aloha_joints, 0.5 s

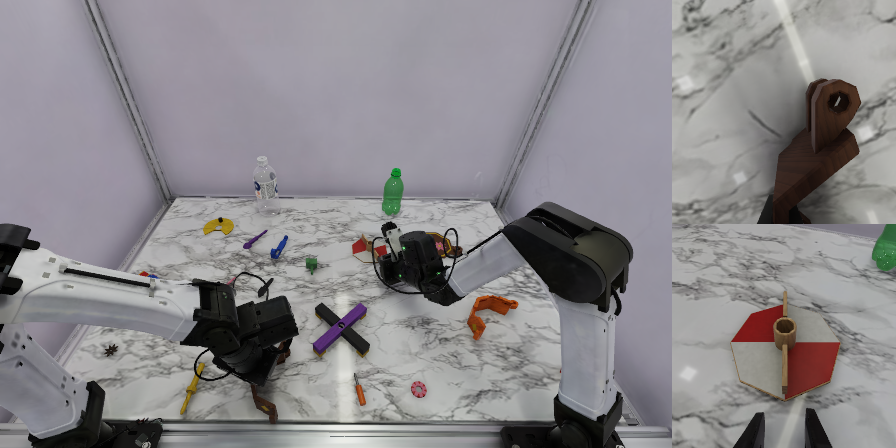R joints 36 116 50 35 10 7, 420 -134 43, 79 35 -50, 40 -92 0, 20. L joints -70 91 51 -43 -10 -46, 127 147 38, 22 -5 -98, -38 -93 -4, 7. Camera -174 1 659, 77 -1 -64, 0 -100 1
[-1.213, 1.587, 0.885, -0.744, -0.174, -0.808, 0.07, 0.628, 2.022, 0.874, 0.605, 0.183, 0.117, 0.21]

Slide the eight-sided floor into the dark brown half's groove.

[-1.213, 1.587, 0.885, -0.744, -0.174, -0.808, 0.00, 0.614, 2.115, 0.972, 0.600, 0.165, 0.105, 0.21]
